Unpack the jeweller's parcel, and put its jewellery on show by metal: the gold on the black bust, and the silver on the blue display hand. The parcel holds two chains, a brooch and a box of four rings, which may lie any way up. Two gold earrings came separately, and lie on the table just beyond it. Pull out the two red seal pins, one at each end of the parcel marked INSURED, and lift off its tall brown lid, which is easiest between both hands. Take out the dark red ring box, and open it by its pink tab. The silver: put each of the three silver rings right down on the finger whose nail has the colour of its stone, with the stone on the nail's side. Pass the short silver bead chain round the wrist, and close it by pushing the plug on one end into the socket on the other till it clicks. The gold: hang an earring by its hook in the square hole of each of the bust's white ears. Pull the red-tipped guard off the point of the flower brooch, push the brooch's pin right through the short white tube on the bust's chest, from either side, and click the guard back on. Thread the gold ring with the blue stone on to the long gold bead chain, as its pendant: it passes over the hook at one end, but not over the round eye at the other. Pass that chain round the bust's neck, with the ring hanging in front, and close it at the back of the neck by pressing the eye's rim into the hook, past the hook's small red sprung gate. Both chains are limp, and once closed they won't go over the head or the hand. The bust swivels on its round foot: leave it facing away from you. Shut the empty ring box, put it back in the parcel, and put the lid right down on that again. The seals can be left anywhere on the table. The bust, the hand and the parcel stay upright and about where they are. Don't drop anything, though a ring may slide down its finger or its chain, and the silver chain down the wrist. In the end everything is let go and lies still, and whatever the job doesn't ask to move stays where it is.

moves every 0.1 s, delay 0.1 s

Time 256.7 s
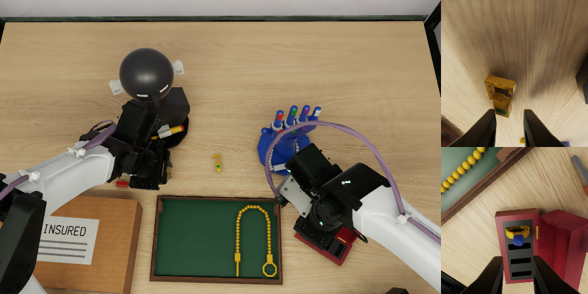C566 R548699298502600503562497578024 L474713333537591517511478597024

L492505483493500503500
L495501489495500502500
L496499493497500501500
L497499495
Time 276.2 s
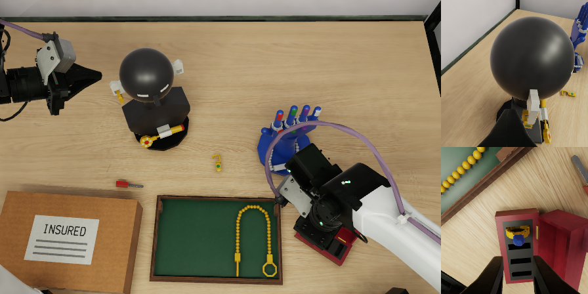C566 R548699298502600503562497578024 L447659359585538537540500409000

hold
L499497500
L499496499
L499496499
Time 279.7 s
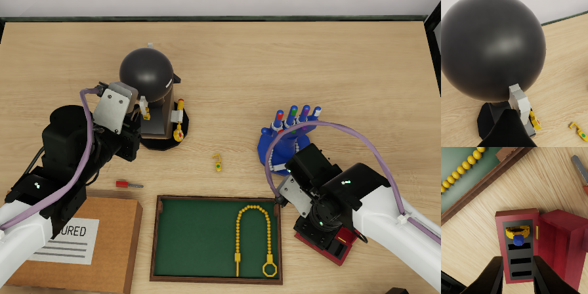C566 R548699298502600503562497578024 L466664346539543581590501456000

L500491506505494497500
L501491506505496497500
L502491506505497497500
L503490505505497497500
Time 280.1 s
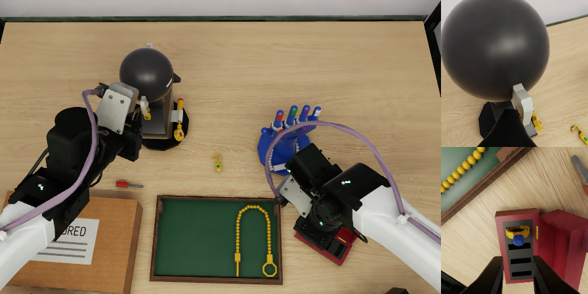C566 R548699298502600503562497578024 L465664346536542583591501459000

L503491504504498498500
L502495503503499499500
L500498502
hold
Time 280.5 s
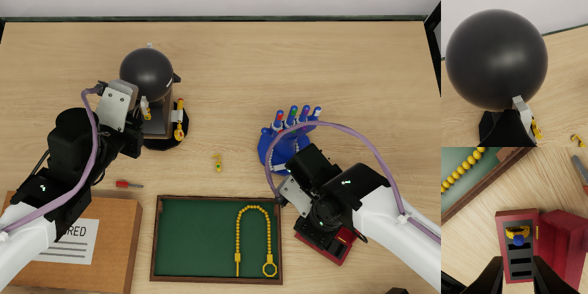C566 R548699298502600503562497578024 L466661347536538585592501461000

L500502501
L500504500
L500504500
L500504500
L500504500
L501504500
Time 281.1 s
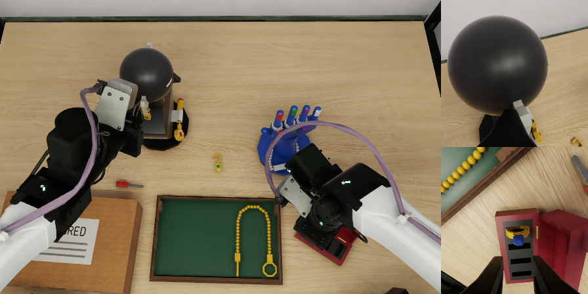C566 R548699298502600503562497578024 L466661347536537586592501461000

L501503499
L501502499
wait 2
L505501499499499500500
L511500498499498500500
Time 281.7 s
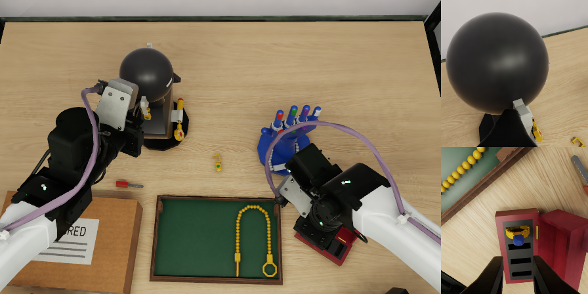C566 R548699298502600503562497578024 L466661347536538586592501461000

L517500499
L520499500499497499500
L520495504499496498500
L520490508501495498500
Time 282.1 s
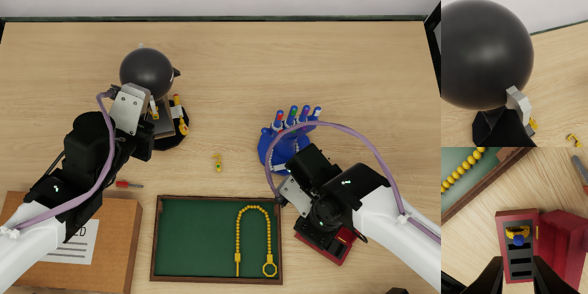C566 R548699298502600503562497578024 L472665346534541585592502462000

L520484512502495497500
L519483514503495497500
L518483516503495497500
L517483518503494497500
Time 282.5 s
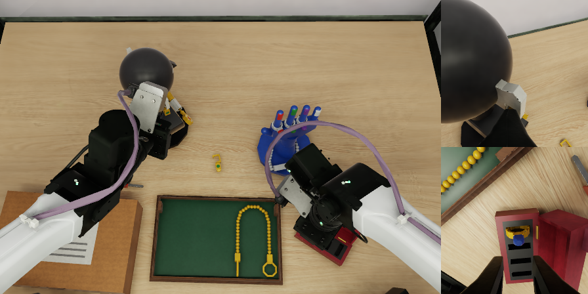C566 R548699298502600503562497578024 L477666348532542585593502464000

L516483520503490496500
L514483522503485496500
L512483522504482496500
L509483523504480497500
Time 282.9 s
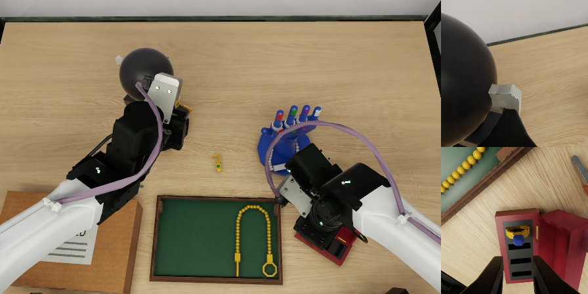C566 R548699298502600503562497578024 L484665353525542588596503472000

L502484518503484497500
L499484517503485497500
L497485515503486497500
L499485515503487498500
